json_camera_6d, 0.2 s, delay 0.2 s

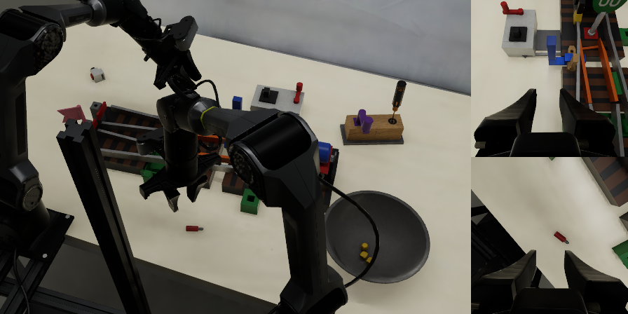R -103 81 1033, -6 72 69, 82 -36 44, 35. L -95 -171 1200, 63 59 51, -22 76 -61, 30. Camera 960, 0 -63 -78
{"right": {"position": [-0.103, 0.081, 1.033], "rotation": [-0.567, -0.598, 0.567, 0.822, -0.358, 0.443], "gripper": 0.035}, "left": {"position": [-0.095, -0.171, 1.200], "rotation": [0.743, -0.269, -0.612, -0.222, 0.764, -0.605], "gripper": 0.030}}

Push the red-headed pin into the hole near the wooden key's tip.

{"right": {"position": [-0.101, 0.090, 1.035], "rotation": [-0.818, -0.392, 0.421, 0.572, -0.627, 0.528], "gripper": 0.033}, "left": {"position": [-0.095, -0.171, 1.200], "rotation": [0.744, -0.268, -0.612, -0.223, 0.764, -0.605], "gripper": 0.030}}
